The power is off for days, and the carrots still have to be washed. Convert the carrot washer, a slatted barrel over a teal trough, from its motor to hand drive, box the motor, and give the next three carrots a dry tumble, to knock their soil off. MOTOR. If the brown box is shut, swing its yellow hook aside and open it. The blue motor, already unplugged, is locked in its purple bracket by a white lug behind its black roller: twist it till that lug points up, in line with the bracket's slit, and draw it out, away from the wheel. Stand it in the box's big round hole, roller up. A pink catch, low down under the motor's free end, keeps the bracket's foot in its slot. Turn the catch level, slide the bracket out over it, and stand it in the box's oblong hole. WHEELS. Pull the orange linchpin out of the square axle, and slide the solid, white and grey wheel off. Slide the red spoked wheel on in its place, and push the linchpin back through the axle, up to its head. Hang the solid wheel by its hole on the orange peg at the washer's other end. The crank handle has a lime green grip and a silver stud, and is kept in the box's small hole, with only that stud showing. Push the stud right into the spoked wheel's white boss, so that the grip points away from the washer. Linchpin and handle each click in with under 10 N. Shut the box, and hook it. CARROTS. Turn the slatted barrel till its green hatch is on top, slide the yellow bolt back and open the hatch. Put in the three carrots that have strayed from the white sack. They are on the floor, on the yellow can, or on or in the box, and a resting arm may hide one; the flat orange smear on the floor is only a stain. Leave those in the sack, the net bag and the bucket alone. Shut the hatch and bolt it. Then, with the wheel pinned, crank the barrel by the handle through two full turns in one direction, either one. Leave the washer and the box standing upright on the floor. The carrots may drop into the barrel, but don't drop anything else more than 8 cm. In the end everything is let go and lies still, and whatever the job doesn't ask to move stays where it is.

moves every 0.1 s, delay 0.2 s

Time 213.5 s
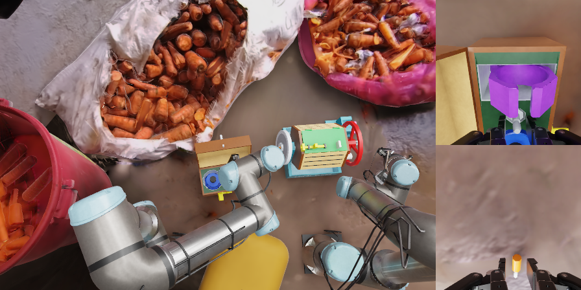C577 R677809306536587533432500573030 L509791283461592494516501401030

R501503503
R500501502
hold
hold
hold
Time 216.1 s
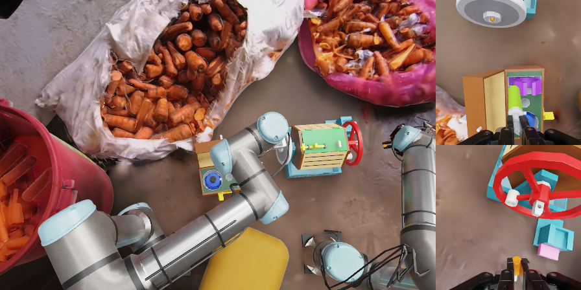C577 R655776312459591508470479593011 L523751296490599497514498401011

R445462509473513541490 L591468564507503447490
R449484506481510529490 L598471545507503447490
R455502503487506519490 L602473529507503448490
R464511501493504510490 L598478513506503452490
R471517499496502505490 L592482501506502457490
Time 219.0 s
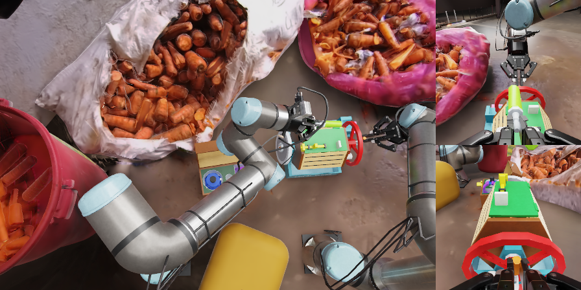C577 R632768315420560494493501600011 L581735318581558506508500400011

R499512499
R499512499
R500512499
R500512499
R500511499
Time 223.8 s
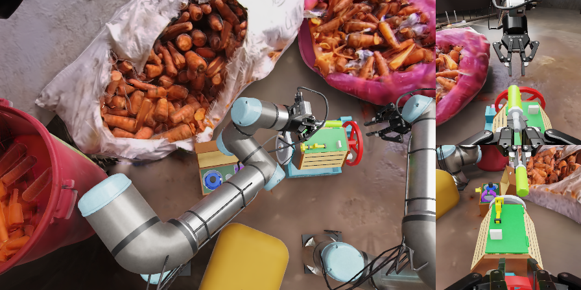C577 R622744318427569494493501600031 L581735318582558506508500400011

R453447505501500493500
R461456504501500495500
R474470503501500496500
R484481502
R491490501
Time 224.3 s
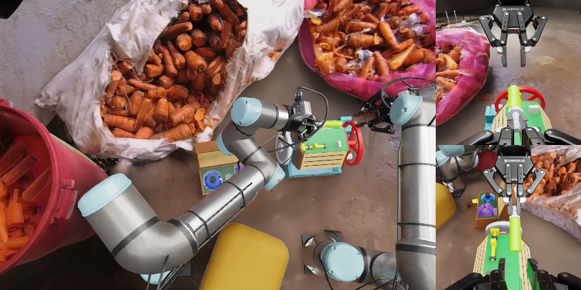C577 R607728319432573494493501600031 L581735318582558506508500400011

R496495500
R498497500
R499498500
hold
hold
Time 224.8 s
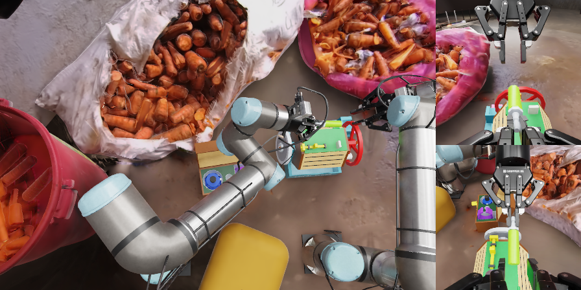C577 R604724320434575495493500600031 L581735318582558506508500400011

hold
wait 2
R494509499500500501516
R487516499500500501516
R477529497500500502516
R468538496499500502516
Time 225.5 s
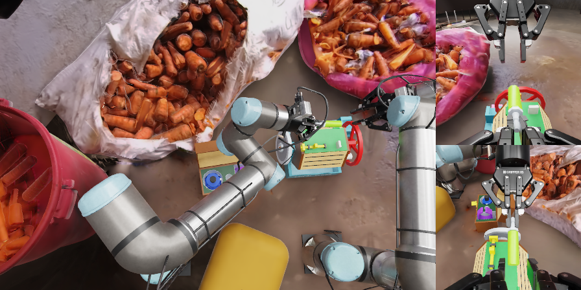C577 R604725320434575495493500600031 L581735318582558506508500400011

R468537496
R471533497
R478524497
R484518498
R490511498
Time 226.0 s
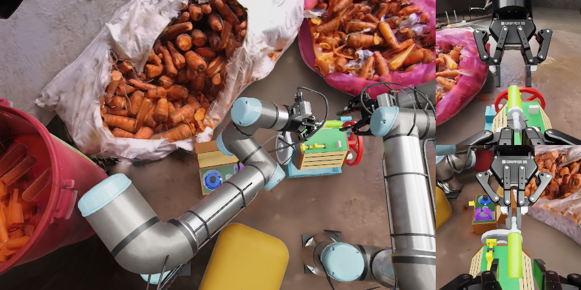C577 R595735319432574495493500600047 L581735318582558506508500400011

R493507499
R496504499
R498502499
R498501499
hold
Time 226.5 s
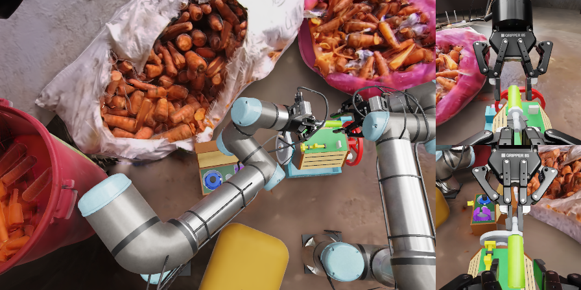C577 R593737319432573495492500600047 L581735318582558506508500400011

hold
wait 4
R501500500501500500460
R501500500501500500460
R501500500500500500460
hold
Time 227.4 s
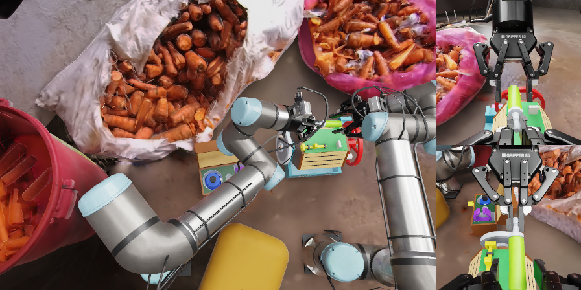C577 R593738319432573495493501600047 L581735318582558506508500400011

R501500500500500500469
R500500500500500500480
R500500500500500500480
R500500501500500500480
L500500500500500500518
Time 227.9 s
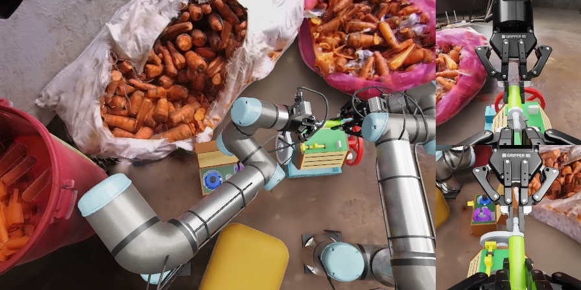C577 R593738318432573495492500600021 L581735318582558506508500400011

L500500500500500500518
L500500500500500500518
L500500500500500500518
L493495499500500500511
L485490499
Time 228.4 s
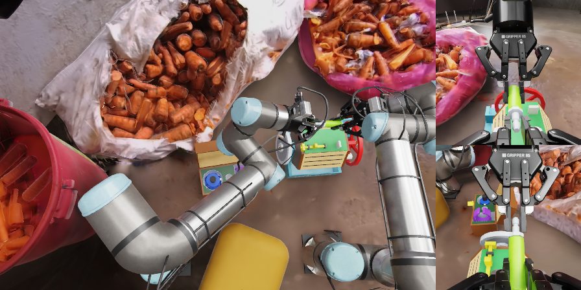C577 R593738319432573495492500600021 L581735318582558506508500400023

R512500500 L472481498
R523500501 L462474497
R549503497500500498490 L443471504500501502500
R571506494500500496490 L428470510500501505500
R590510489501500494490 L413472519500501509500
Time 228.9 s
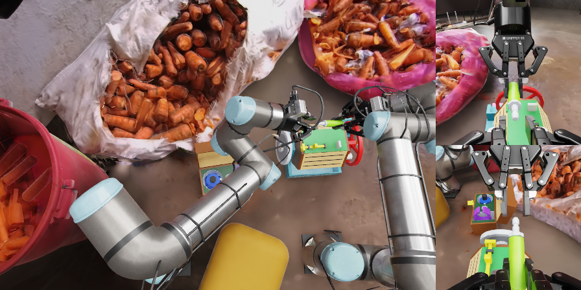C577 R595738319432573495493500600021 L576731318581558506508500400028

R602512486501500492490 L402475526500501511500
R608514483501500491490 L396476530500501513500
R612515481501500490490 L392477532500501514500
R609525479500500490490 L390479530500502514500
R605534478500500490490 L389479528500502514500
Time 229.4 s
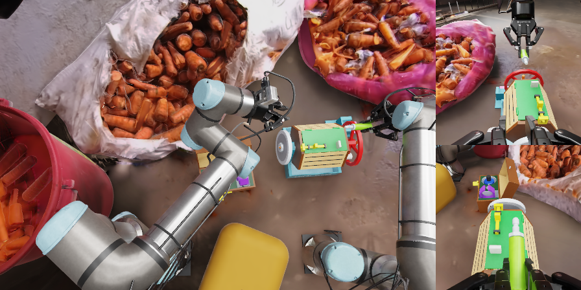C577 R625741316438578496493500600021 L547723325575566506507501400028

R586554477500500491490 L387481521499502514500
R569571477500500492490 L387482516499502515500
R544586478501500493490 L387484507499502515500
R524597478500500494490 L387486501499502515500
R507598481500500495490 L388488491499502515500
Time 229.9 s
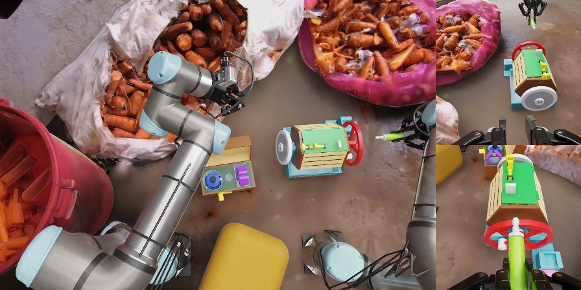C577 R650753311445584496493500600021 L516718332565576504505501400028

R496596484500500497490 L389490484499501514500
R490583488 L390491477500501514500
R486572492 L392493471500501514500
R486556495 L394494467500502514500
R487543497 L395495464499502514500
